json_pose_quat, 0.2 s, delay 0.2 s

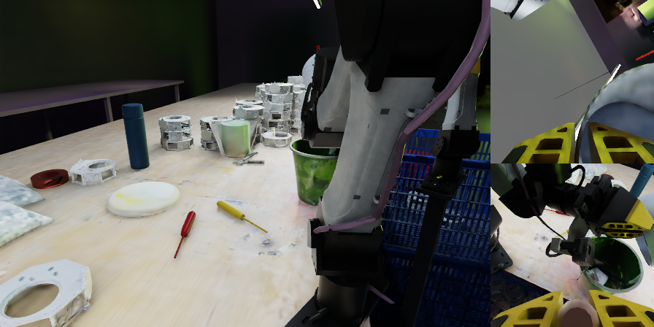R -11 -37 327, 66 63 -41, 74 -64 21, 17. L 156 -10 292, 11 -96 25, 59 -14 -80, 8. Camera -124 629 342, 65 -68 -35, -72 -69 0
{"right": {"position": [-0.011, -0.037, 0.327], "rotation": [0.143, -0.739, -0.400, -0.523], "gripper": 0.017}, "left": {"position": [0.156, -0.010, 0.292], "rotation": [0.278, 0.150, 0.594, -0.740], "gripper": 0.008}}

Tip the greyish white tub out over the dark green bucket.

{"right": {"gripper": 0.002}, "left": {"position": [0.155, -0.001, 0.279], "rotation": [0.293, 0.159, 0.580, -0.743], "gripper": 0.000}}
